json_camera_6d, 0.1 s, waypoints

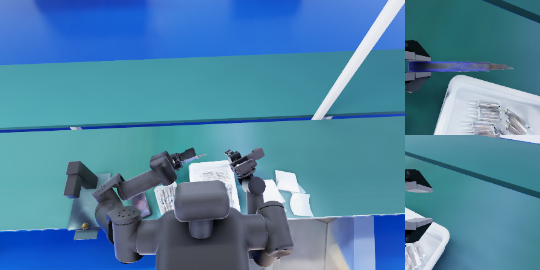R 141 114 1255, -25 -14 96, 41 88 24, 39. L -123 154 1285, 18 17 97, 36 91 -22, 16. Camera 1290, -2 -52 -85
{"right": {"position": [0.141, 0.114, 1.255], "rotation": [0.878, -0.450, 0.161, 0.408, 0.881, 0.240], "gripper": 0.039}, "left": {"position": [-0.123, 0.154, 1.285], "rotation": [0.917, -0.386, -0.101, 0.358, 0.907, -0.223], "gripper": 0.016}}

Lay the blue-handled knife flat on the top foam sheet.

{"right": {"position": [0.108, 0.124, 1.269], "rotation": [0.925, -0.246, 0.290, 0.222, 0.968, 0.115], "gripper": 0.039}, "left": {"position": [-0.045, 0.150, 1.286], "rotation": [0.959, -0.216, -0.182, 0.215, 0.976, -0.021], "gripper": 0.000}}
